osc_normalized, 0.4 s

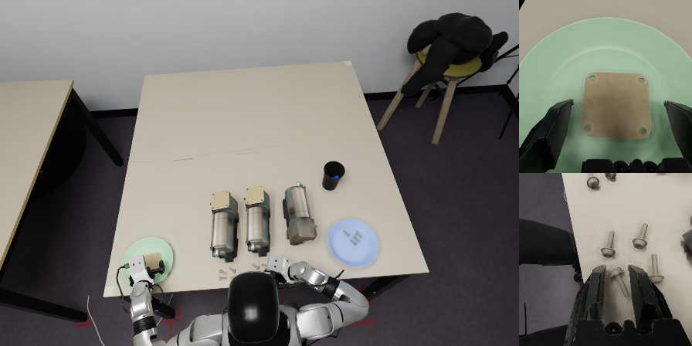R 190 -31 18, 18 72 -67, 97 -26 -2, 20. L 254 386 37, 77 13 -63, 17 -98 1, 81. Camera -86 -8 1174, 52 -2 -85, -7 -100 -2

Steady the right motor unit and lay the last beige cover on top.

[-0.002, 0.005, -0.001, 0.003, 0.009, -0.001, 0.54, 0.000, 0.000, 0.000, 0.000, 0.000, 0.000, -1.00]
